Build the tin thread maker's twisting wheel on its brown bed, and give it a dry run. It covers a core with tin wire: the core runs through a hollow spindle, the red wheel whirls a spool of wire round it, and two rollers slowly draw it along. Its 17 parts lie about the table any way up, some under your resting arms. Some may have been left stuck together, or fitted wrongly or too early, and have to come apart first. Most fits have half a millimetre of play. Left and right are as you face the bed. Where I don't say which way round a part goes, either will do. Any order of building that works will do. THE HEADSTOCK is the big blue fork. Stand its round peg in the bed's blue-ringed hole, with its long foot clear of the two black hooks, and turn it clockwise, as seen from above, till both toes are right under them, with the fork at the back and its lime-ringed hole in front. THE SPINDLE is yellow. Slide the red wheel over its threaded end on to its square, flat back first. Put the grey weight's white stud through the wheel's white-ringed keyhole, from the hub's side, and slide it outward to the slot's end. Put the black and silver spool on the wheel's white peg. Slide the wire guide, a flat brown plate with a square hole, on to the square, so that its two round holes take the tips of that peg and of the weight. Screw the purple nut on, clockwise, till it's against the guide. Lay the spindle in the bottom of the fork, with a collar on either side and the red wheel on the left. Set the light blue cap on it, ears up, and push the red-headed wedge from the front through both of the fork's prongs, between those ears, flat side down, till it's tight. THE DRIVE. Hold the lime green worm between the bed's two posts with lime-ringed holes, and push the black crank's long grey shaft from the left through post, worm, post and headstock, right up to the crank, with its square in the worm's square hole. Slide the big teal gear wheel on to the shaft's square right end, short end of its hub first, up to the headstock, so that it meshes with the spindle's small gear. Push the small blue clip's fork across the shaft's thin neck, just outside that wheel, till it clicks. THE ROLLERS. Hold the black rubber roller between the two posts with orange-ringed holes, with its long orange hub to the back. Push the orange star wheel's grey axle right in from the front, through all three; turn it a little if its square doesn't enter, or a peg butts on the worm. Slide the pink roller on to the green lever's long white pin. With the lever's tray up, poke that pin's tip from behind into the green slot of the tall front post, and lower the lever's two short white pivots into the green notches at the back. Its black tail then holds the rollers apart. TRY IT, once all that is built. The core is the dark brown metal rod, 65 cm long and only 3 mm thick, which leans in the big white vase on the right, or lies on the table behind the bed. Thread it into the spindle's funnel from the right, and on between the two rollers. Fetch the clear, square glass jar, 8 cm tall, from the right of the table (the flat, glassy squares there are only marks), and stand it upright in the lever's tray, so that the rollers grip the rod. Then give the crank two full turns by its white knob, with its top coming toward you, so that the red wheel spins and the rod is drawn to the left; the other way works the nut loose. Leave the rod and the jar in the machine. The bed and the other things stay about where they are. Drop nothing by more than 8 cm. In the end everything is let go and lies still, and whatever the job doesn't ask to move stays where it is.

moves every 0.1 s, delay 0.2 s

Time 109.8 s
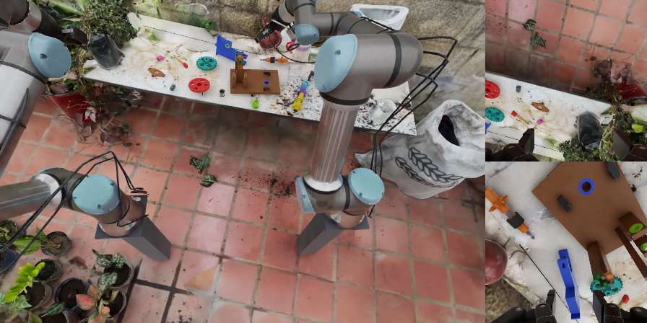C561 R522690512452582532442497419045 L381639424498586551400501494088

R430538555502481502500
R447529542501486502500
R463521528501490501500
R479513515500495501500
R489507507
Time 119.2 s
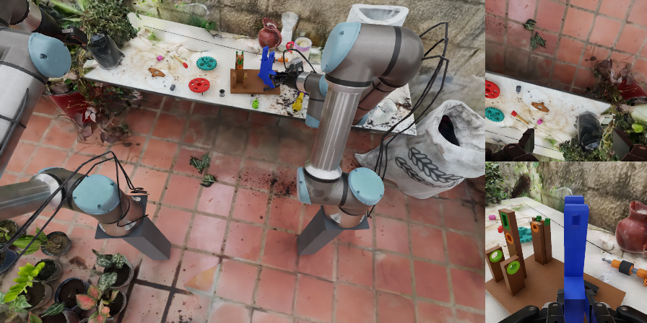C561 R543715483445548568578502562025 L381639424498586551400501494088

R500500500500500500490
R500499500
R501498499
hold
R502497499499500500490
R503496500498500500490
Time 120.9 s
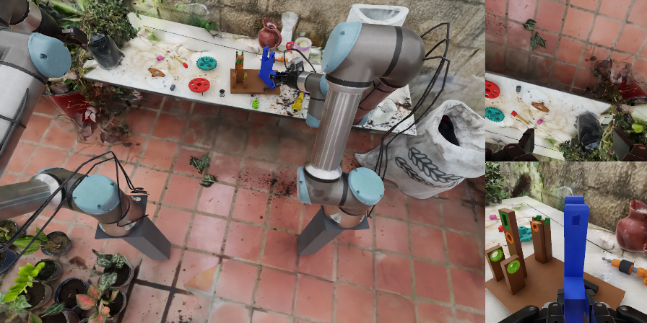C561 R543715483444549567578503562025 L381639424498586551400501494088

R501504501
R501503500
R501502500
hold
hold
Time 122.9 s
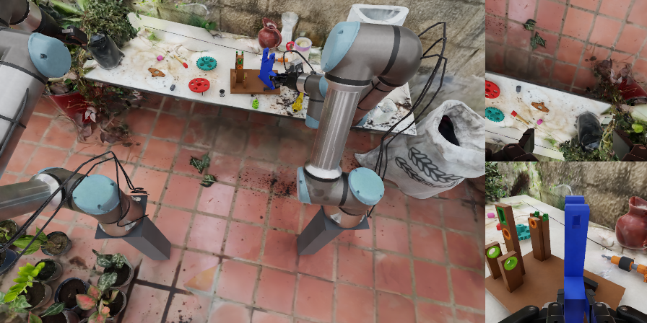C561 R543717483446549569580503560025 L381639424498586551400501494088

R495500497499520500490
R494500497499521500490
R494499497499521500490
R494499497499520500490
R495499498500516500490
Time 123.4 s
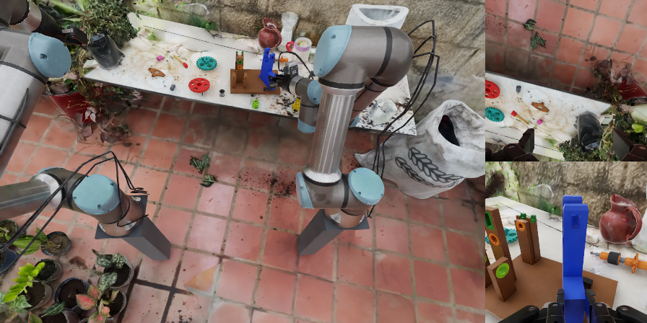C561 R542717483461550578590503543025 L381639424498586551400501494088

R495499498500514500490
R495499498500513500490
R495499499500513500490
R496498499500510500490
R496499499500510500490
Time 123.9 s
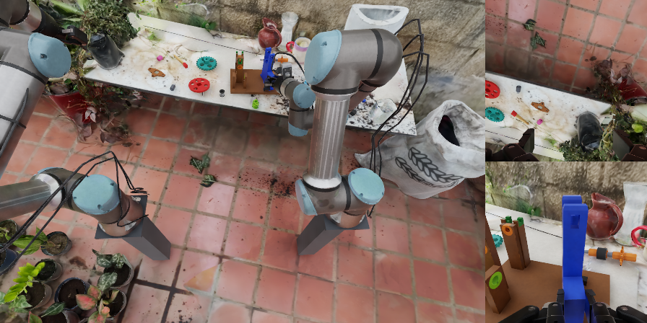C561 R541717482474550583596503528025 L381639424498586551400501494088

R496499499500510500490
R496500500500508500490
R496501500500509500490
R496502500500509500490
R496502500500508500490
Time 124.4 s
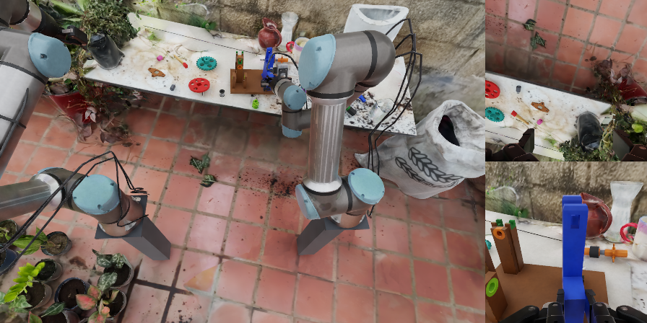C561 R540717482483550585598503517025 L381639424498586551400501494088

R496502500499509500490
R496502500499509500490
R497502500499508500490
R496501500499509500490
R496501500499509500490
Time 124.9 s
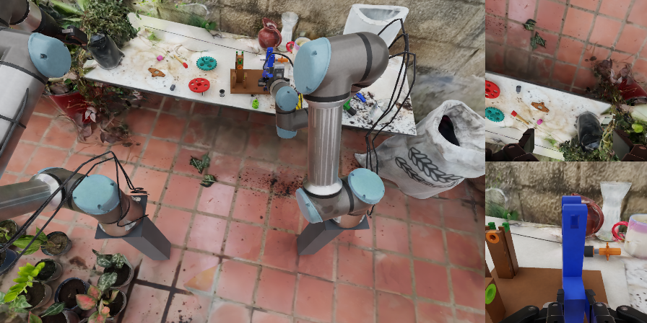C561 R540717482491550586600504508025 L381639424498586551400501494088

R497501500499508500490
R497501500499506500490
R498500500499503500490
hold
hold
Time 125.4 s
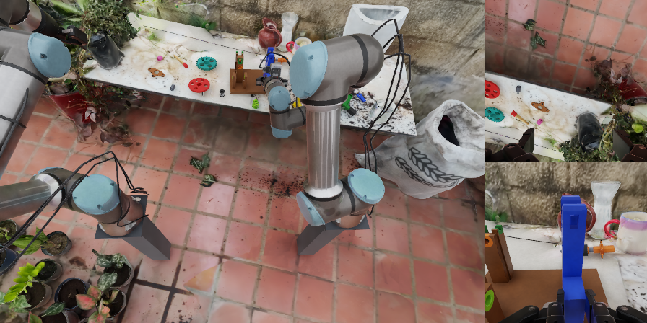C561 R539717482498550586600504500025 L381639424498586551400501494088

R500500500
hold
R500499499
hold
R500498498
R500498498
R500498498
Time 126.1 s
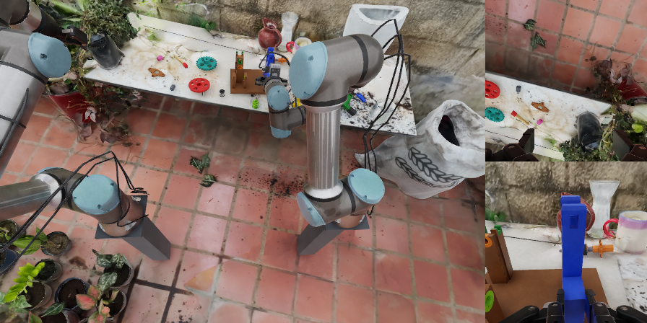C561 R539717482498551586600504500025 L381639424498586551400501494088

R500497499
R500497499
R500497500
R499498500
R499498500
R499498500
R499498500
R499498501501502500490
R498498501500504500490
R498499501500505500490
R497500501500506500490
R498500501500505500490
R500500500500500500490
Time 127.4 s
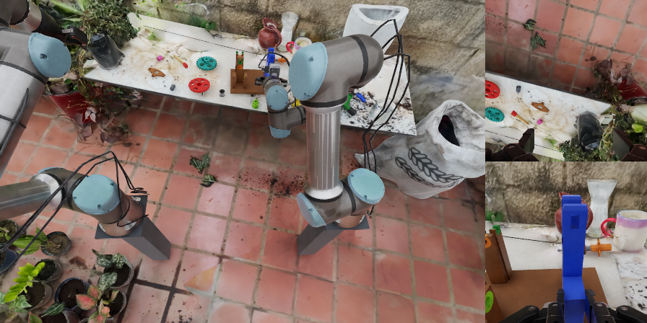C561 R539717481501551586600504496025 L381639424498586551400501494088

R500500500500500500490
R500500499
hold
hold
hold
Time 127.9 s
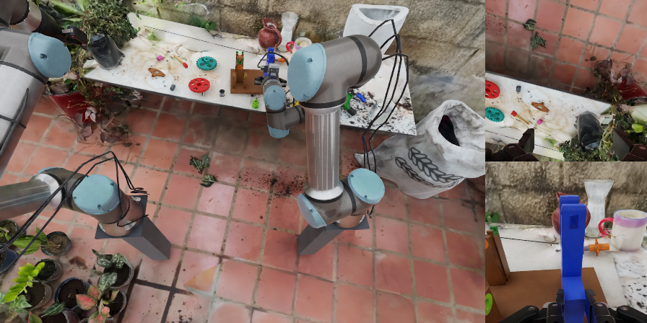C561 R539717481503551586600504495026 L381639424498586551400501494088

R500499499500500500514
R500499500500500500514
R500499500500500500514
R500499500500500500514
R500499500500500500511
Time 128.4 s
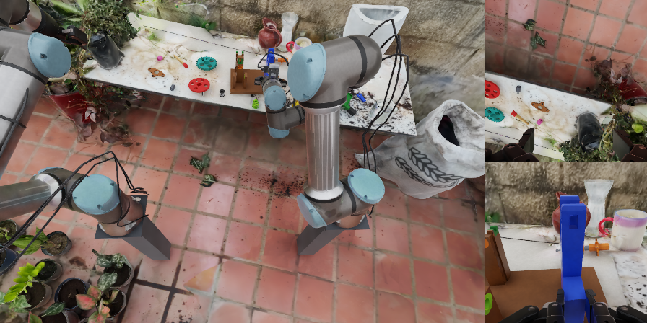C561 R539717481503551586600504495028 L381639424498586551400501494088

hold
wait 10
R499496494
R499493488
R500485474
R500479462499500500500
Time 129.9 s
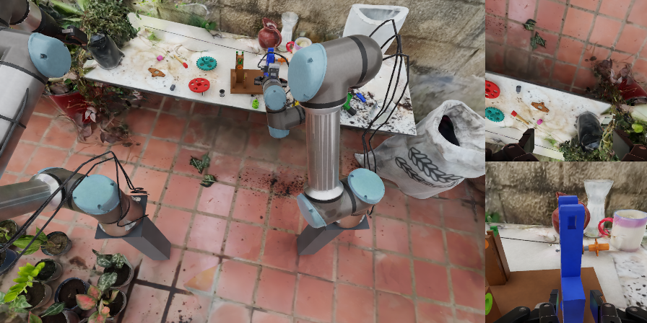C561 R539716481503551586600504495039 L381639424498586551400501494088

R518485454487501502527
R536493450475502504527
R552501448464504509527
R563508447457506513527
R568511446455509519513
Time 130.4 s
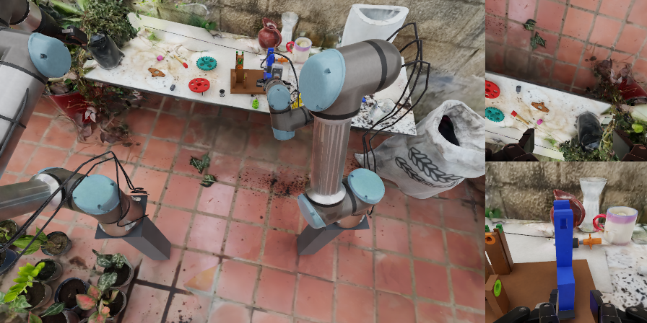C561 R544712469502562579600504494053 L381639424498586551400501494088

R569512445455511524500
R567511445457514529500
R565509446459516533500
R548506459470513526500
R531502472481510519500
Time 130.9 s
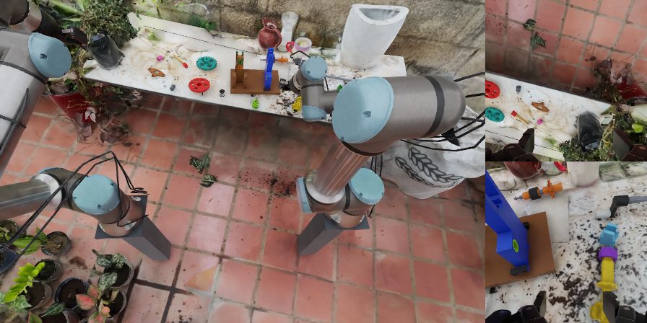C561 R565716454492590543596519478066 L381639424498586551400501494088

R517500484490506511500
R508499492495503506500
R504500496498502503500
R501500498
hold
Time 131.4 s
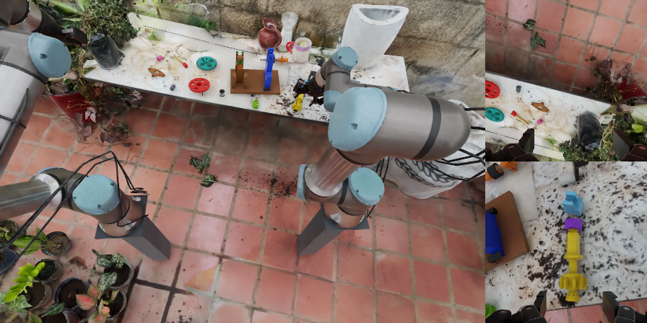C561 R573717448480594528589530466066 L381639424498586551400501494088

hold
hold
hold
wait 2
R497511504
R495522508
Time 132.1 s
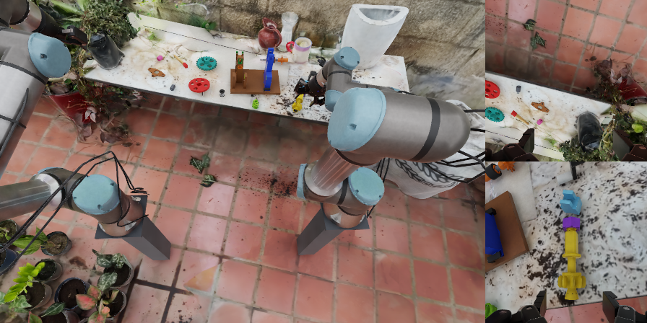C561 R573716447479594528589530465066 L381639424498586551400501494088

R493531511
R492537512
R492537512
R493536511
R494530509
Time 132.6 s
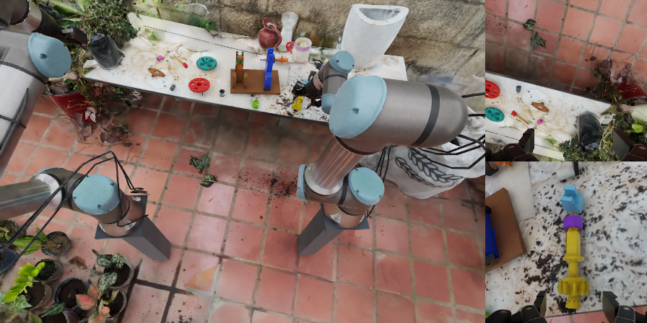C561 R571724450480594529589530465066 L381639424498586551400501494088

R496524506
R497516504
R498510502
R499505501500500499460
R500503501500500499460
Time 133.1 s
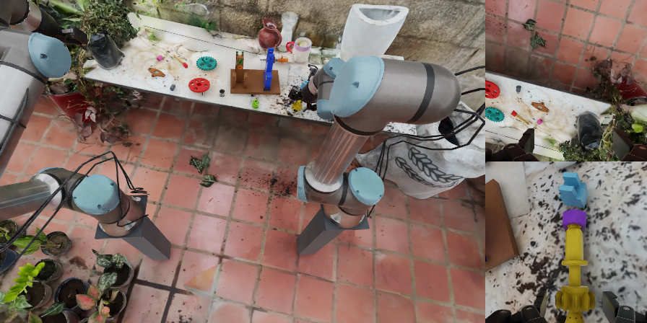C561 R570731452480594529589530465066 L381639424498586551400501494088

R500501500500500500460
hold
R500500500500500500460
R500500500500500500460
R501500500500500500460
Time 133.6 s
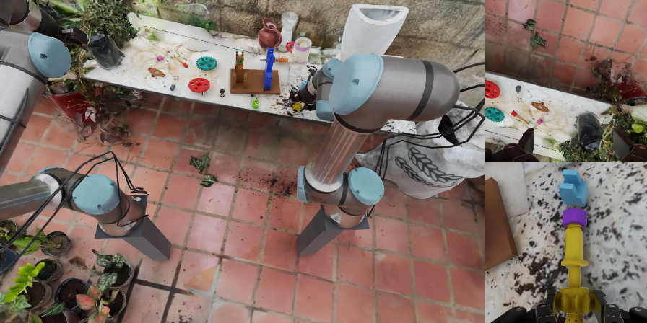C561 R570732452480594529589530466045 L381639424498586551400501494088

R501500500500500500460
hold
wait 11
R500487500 L516503504499515507460
R500475500 L532507508499530514460
R497457502497504502490 L548510512498544520460
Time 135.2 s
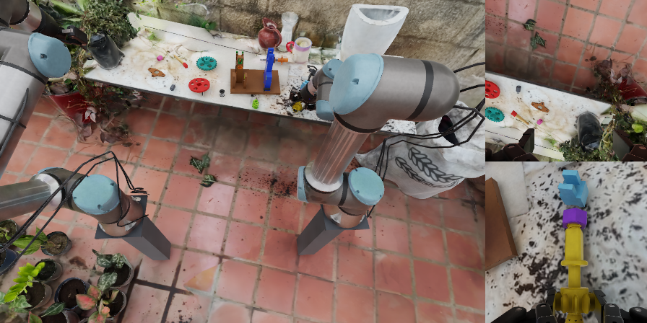C561 R570732452480594529589530466045 L382639424498586551400501494088

R494443504495507504490 L558513514498553524490
R492443505486518510490 L563514515498558526473
R490448504477528516490 L566515516499560527490
R488455504470537519490 L567515516500562527500
R489461505465543520490 L567515517501562527500
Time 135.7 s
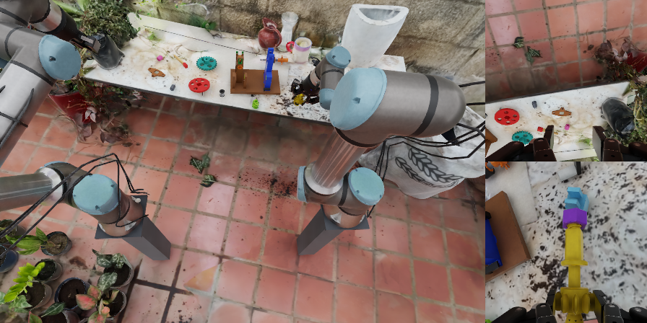C561 R569719453477595523584531455045 L397642428504587549412480543047

R488466505461546519490 L568515516502563526500
R487470506459548518490 L568515516502563526500
R487473506457548515490 L568515516503563525500
R486475507456548514490 L568514516503563525500
R486477507454547511490 L568513517504563524500
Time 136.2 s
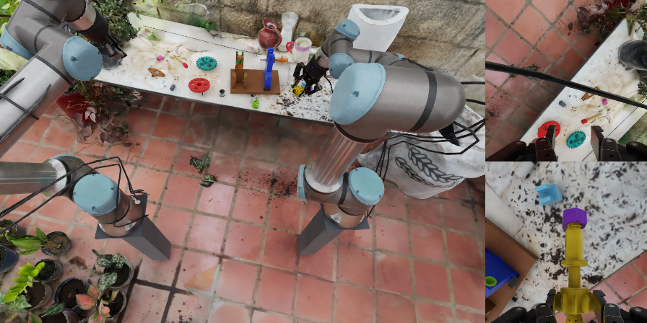C561 R565709454463593500547519414045 L417646433510589545464461585044

R485479508453547509490 L569513517505564524500
R485482508452546507490 L569513517506564523500
R485484509451545505490 L569514517507564523500
R485486509450544503490 L569514516507564522500
R485487509449543501490 L569514516508564522500
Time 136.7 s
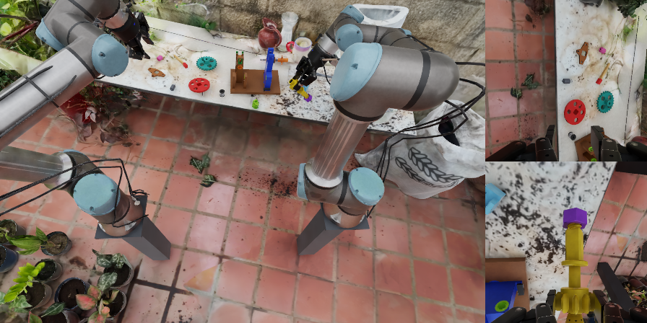C561 R561703456448583478501475403045 L437651438516590540534457584044

R485489510448542500490 L569514516508564521500
R485491510447541498490 L569514517509564520500
R485493510446539497490 L569514517509565520500
R485494510445538496490 L569513517510565519500
R485496510444536495490 L568513517510565519500
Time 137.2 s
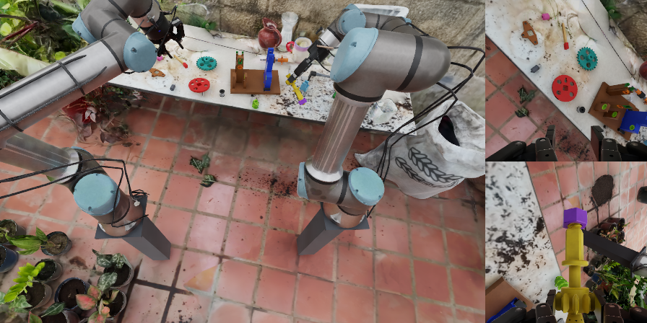C561 R556699459435566464464430438045 L458655444521591535586466538044

R486497510443535494490 L568513516511565518500
R486499510442533493490 L568514516511565517500
R487500509441532493490 L569514516512565516500
R487502509440530492490 L569514517512565516500
R488503509439528492490 L569514517513565515500
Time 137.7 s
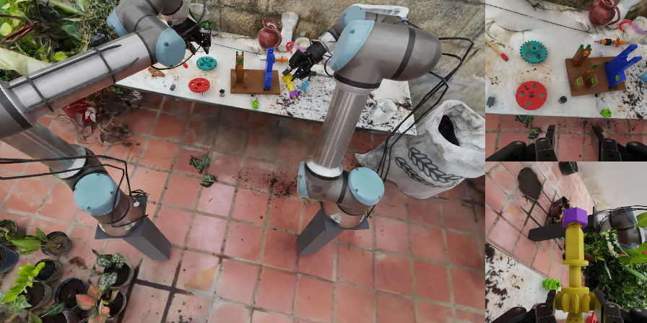C561 R552698461423546457447415503045 L478659449525592529594484471044

R488504509439526491490 L569514517513565515500
R489506509438525491490 L569514517514565514500
R489507509438523491490 L568514516514566513500
R490508508437522491490 L568514516514566512500
R489514509440519492490 L568514516514566512500
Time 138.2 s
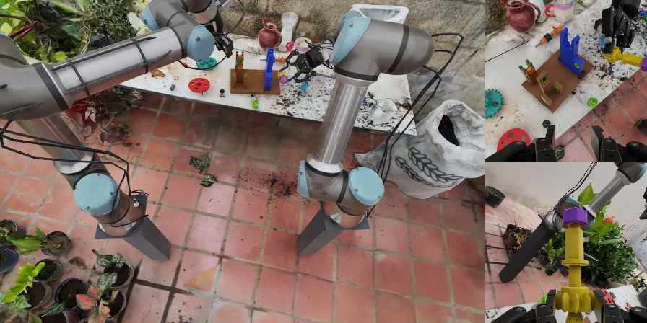C561 R548700464413526457451443566045 L498663454528593523555504417044

R488521509442517492490 L568514516514566511500
R491518507457512494490 L568515516515566510500
R493514505471508496490 L568515516515566510500
R496509503484504498490 L568515516515566509500
R498505502492502499490 L567515516515566508500
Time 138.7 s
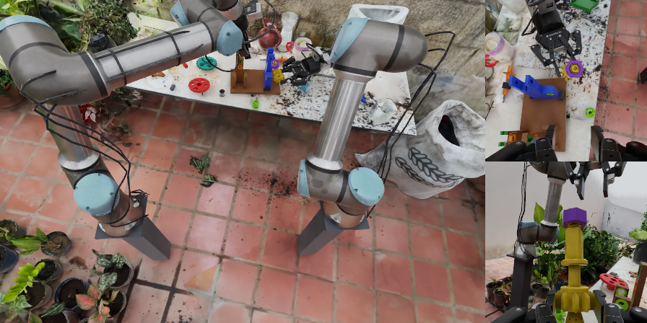C561 R545704466408510463463493592045 L519667459531594517488521403044

R499503501496501500490 L551512512512550506500
L535508508508534504500
L520505504504519502500
L510503502502509501500
L505502501501504500500
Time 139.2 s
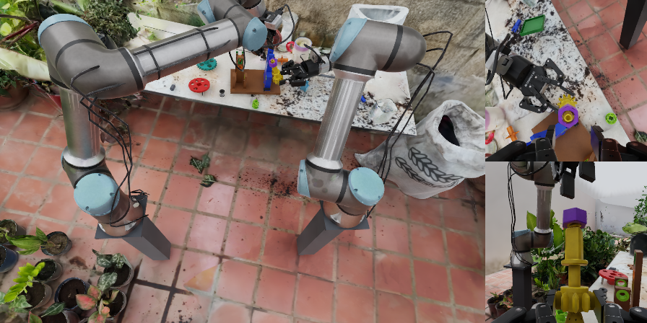C561 R545705466407508464464500593045 L534671463532594511440530426044

L503501500
hold
hold
hold
hold
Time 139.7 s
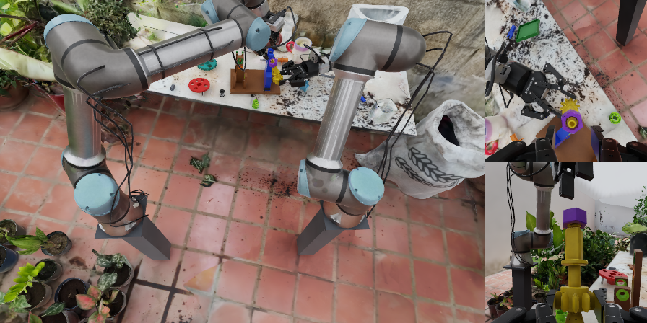C561 R545705467407508465464500593045 L536671463532594511437530429044

hold
hold
L502509500498494500500
L506519501496489499500
L508526501496488499500
L510530502497489499500
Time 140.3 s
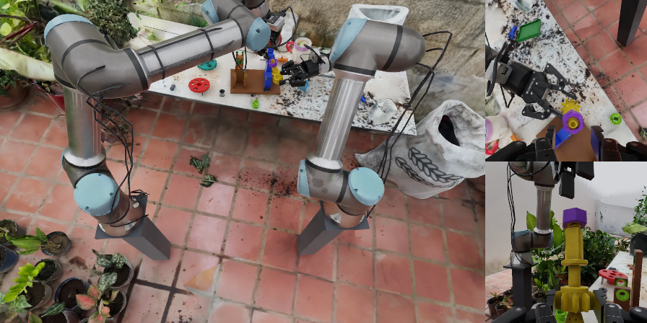C561 R545705467407508464464500593045 L536671463533594511439530427044

L510531502498492499500
L510530503499495500500
L507523502
L504516502
L502510501500500500460
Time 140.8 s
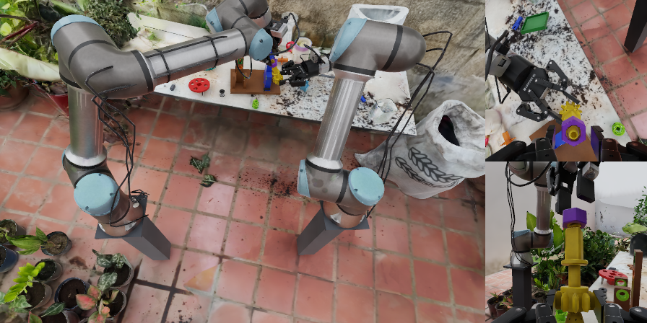C561 R545705467407508464464500593045 L539680464533594512446529421044

L501506501500500500460
L500503500500500500460
L500502500
L500501500500500500470
L499501500500500501470
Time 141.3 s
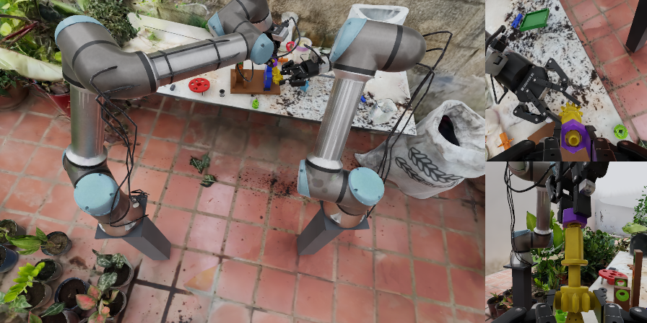C561 R545705467407508464464500593045 L540682464533594512447529420030

L499501500500500501470
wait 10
L499501500493482498490
L499500500487465496490
L499499499481448494490
L499499499478437492490
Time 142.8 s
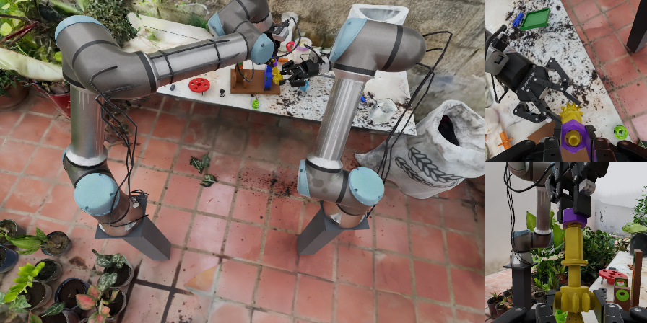C561 R545705467407508464464500593045 L540682464532594512453527416030

L498498499476431492490
L498498499475428491490
L498497499474427491490
L498496499474427491490
L498496499474426491490
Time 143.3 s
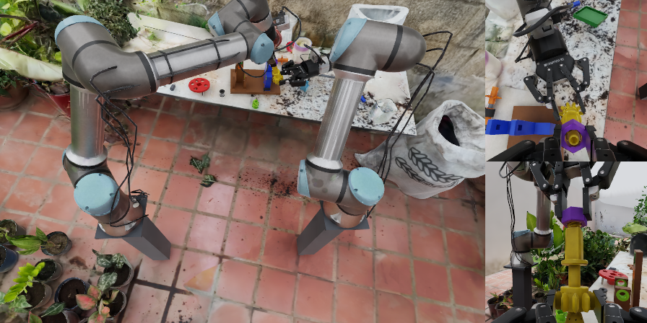C561 R545705466407508464464500593045 L540682464532594512520506402030

L498495499474426491490
L498494499474426491490
L498494499474426491490
L498493499475426491490
L498493499475426491490
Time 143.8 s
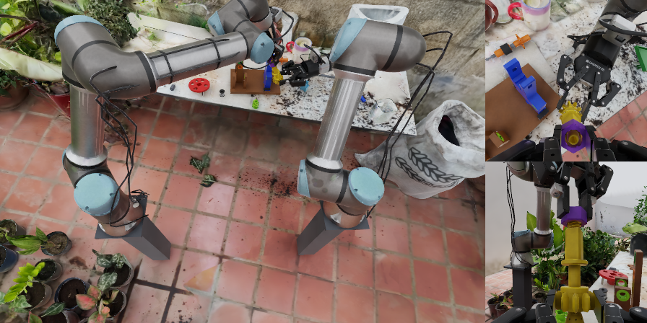C561 R545705466407508464464500593045 L539681464532594512582479446030

L498493499475426491490
L499493499475427491490
L499493499475427491490
L499494499475427491490
L499494499475426491490
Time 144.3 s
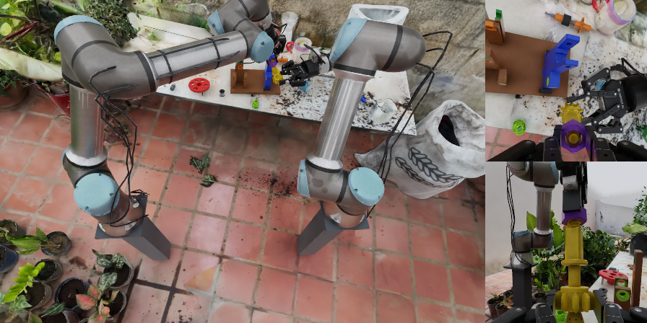C561 R545705466407508464464500593045 L539681464532594512591466525030

L499494499475426490490
L500495499475426490490
L500495499475426490490
L500494500475426490490
L499495499475426491490
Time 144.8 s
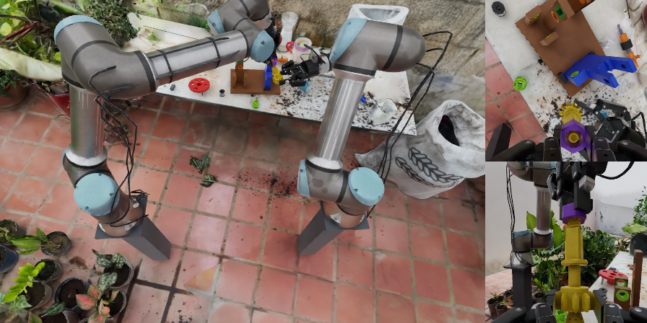C561 R545705466407508464464500593045 L539680464532594512541475588030

L499495500475426491490
L499494500475426491490
L499494500475426491490
L499494500475426490490
L499494500475426490490
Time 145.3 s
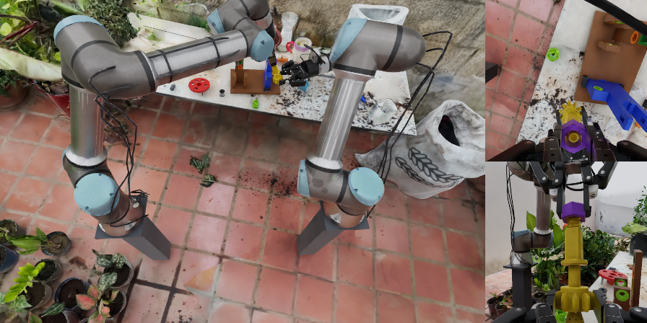C561 R545705467407508465464500593045 L539680464531594512465500594030

L499494500475426490490
L499494500475426490490
L499495500475426490490
L499495500475426491490
L498495500475426491490
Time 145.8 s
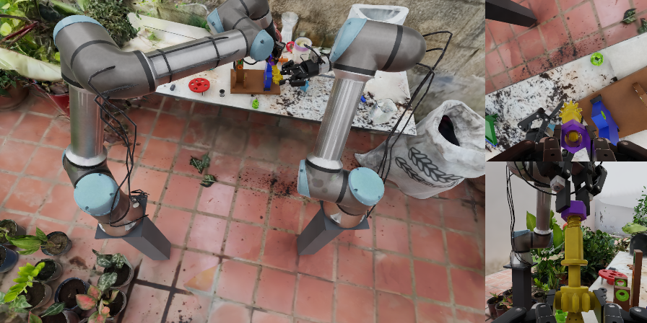C561 R545705467407508465464500593045 L539680464532594512411525539030

L498495500475426491490
L498495500475426491490
L498495500475426491490
L498495500475426491490
L498496500475426491490
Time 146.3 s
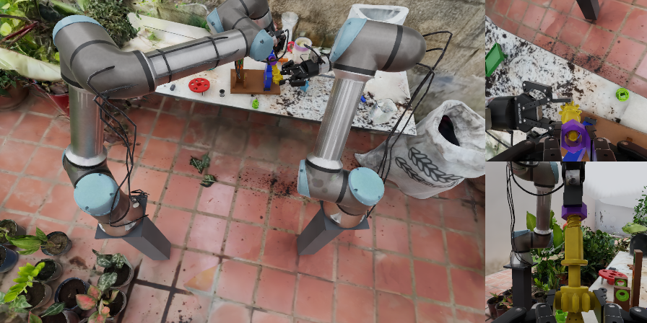C561 R545705467407508464464500593045 L539679464532594512415534459030

L498496500475426491490
L498496500475426491490
L499496499475426491490
L499496499475426491490
L499496499475426491490
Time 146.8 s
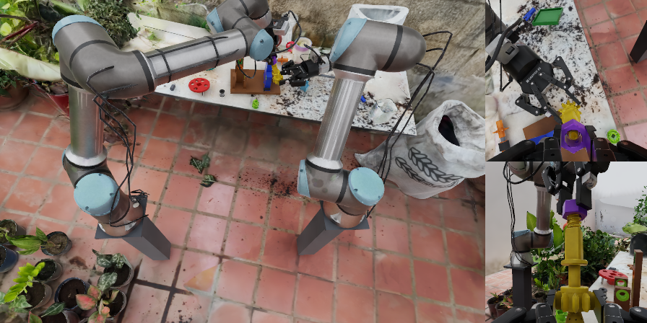C561 R545705466407508464464500593045 L539679464532594512474520406030

L499496499475426491490
L498496500475426491490
L498495500475426491490
L498495500475426491490
L499495500475426491490
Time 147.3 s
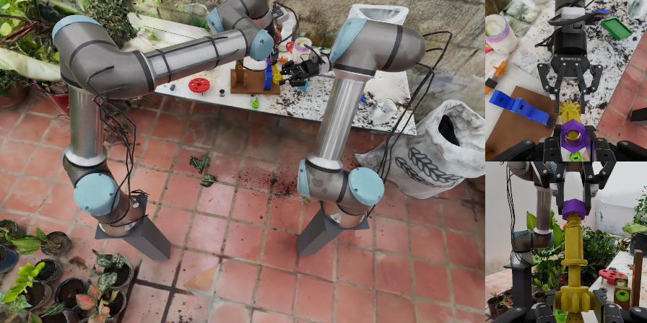C561 R545705466407508464464500593045 L539679464532594511550494414030

L499495500475426491490
L499495500481444493490
L499495500487462495490
L499496500493478497490
L499496500497489498490
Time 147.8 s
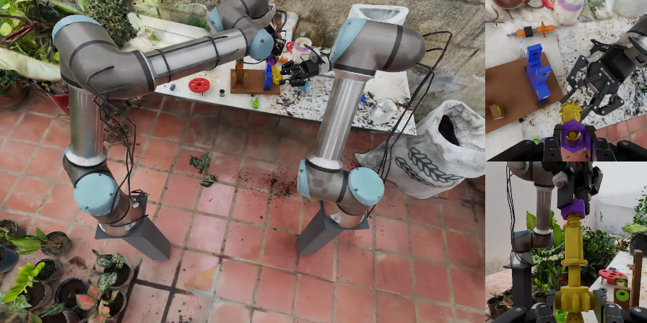C561 R545705467407508464464500593045 L538679464532594511592473470030

L500500500500500500490
L500500500500500500490
hold
hold
hold
